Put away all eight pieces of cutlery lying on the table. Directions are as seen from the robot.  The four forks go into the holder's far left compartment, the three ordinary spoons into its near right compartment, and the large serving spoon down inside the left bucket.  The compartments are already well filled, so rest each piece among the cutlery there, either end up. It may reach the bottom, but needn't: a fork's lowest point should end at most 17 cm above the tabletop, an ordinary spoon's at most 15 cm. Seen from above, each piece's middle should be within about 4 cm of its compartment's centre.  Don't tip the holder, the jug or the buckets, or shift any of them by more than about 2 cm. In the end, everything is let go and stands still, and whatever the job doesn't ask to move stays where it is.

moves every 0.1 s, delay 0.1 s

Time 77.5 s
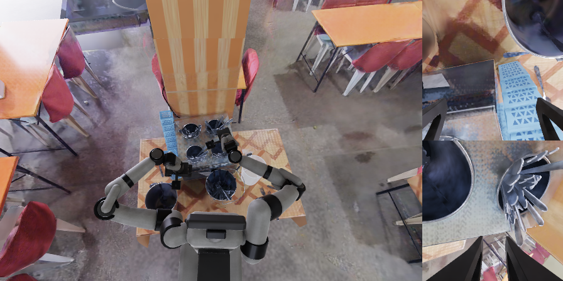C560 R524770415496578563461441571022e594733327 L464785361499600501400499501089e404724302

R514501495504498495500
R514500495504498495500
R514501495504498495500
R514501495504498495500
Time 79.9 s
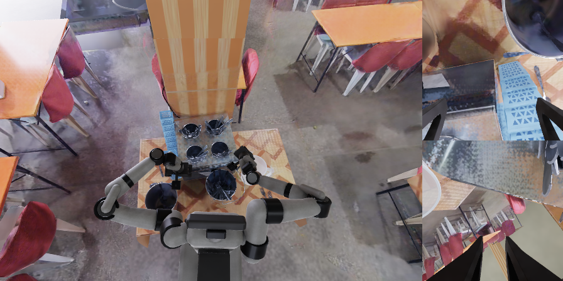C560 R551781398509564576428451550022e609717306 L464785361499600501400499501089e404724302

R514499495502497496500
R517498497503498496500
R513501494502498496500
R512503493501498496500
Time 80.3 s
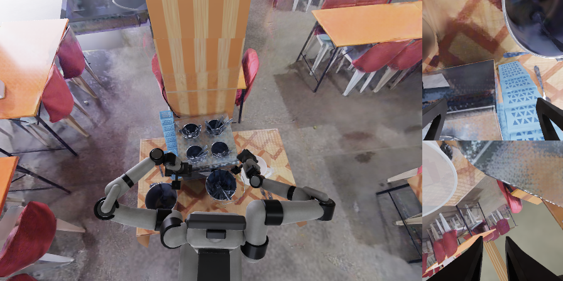C560 R556782395509563578424454546022e610713302 L464785361499600501400499501089e404724302

R512502494502497496500
R512501494502497496500
R512502492501497496500e499488493
R512502492501497496500e499488493
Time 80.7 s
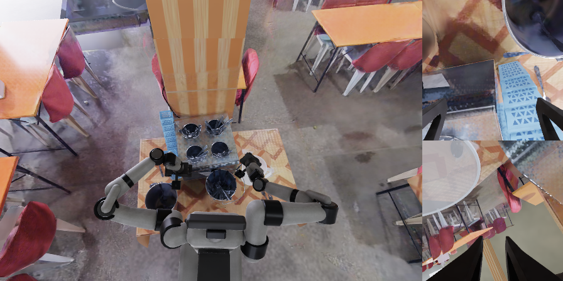C560 R560784391509562578420458542022e610710299 L464785361499600501400499501089e404724302

R513499495502497496500
R513498496503498496500
R512501493501498496500
R512503492501497497500
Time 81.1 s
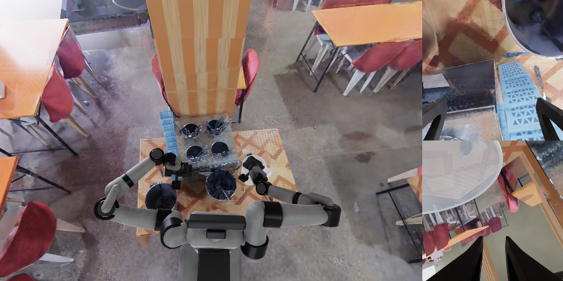C560 R564786388509561579416461539022e610707296 L464785361499600501400499501089e404724302

R513501494502497497500
R514502493501497496500
R512503492500497496500
R511503492500497496500
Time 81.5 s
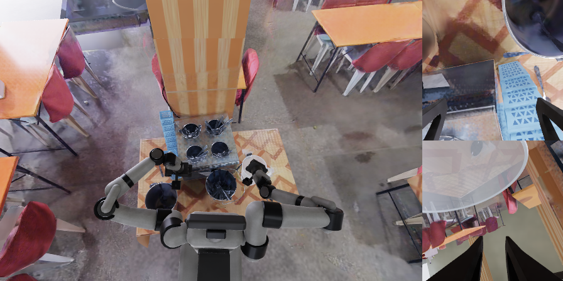C560 R568788384508560579413465535022e611705292 L464785361499600501400499501089e404724302

R511502493501497497500
R512502493501497497500
R513503492500497496500
R512503491500497496500
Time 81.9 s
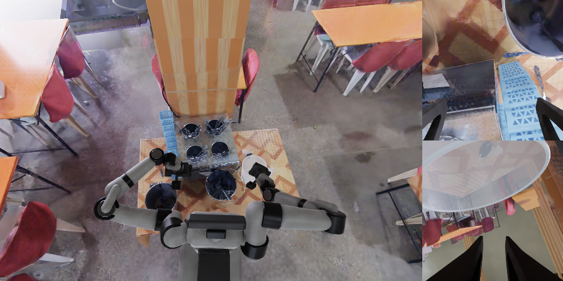C560 R572790380507560580410469531022e611703289 L464785361499600501400499501089e404724302

R511502492501497497500
R511502492501497497500
R511503492500497497500
R511504491499497497500
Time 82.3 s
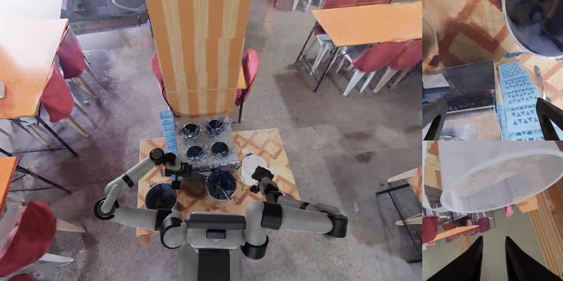C560 R576791376506560580408473528022e611702286 L464785361499600501400499501089e404724302

R511504491499497497500
R510505490500497496500
R510504491500497496500
R510504491499497497500
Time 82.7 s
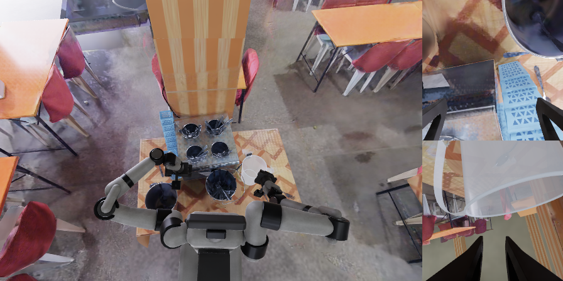C560 R579794372505561579406478524022e610700284 L464785361499600501400499501089e404724302

R511504491499497497500
R511505490499497497500
R509505491499496497500
R508506491499496498500
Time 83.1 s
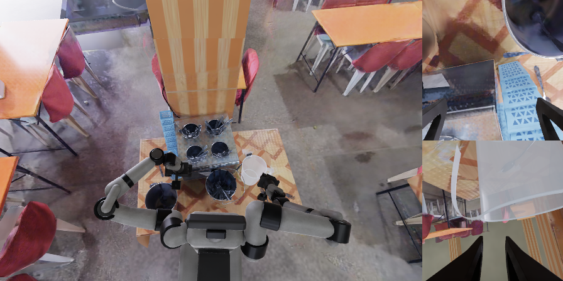C560 R582796367504563578404482520022e610699281 L464785361499600501400499501089e404724302

R508507491499496498500
R508508490499496497500
R508509489498497497500
R508509489498497498500
